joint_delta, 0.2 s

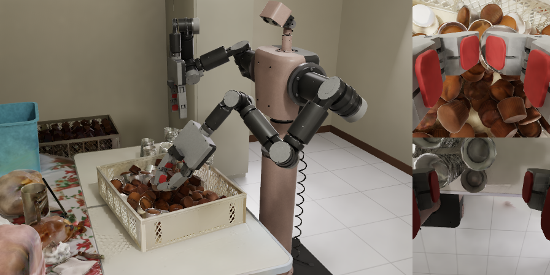R joints -26 72 -117 111 80 -146 -109, 332 -416 217, -2 1 -100, 1 -100 -1, 106. L joints -128 -89 143 -106 -11 95 -76, 588 185 142, 56 -23 -79, 13 -92 36, 10. Camera 955 1675 886, -32 -88 -34, -94 34 0

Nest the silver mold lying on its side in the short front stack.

L510511506472495494521499
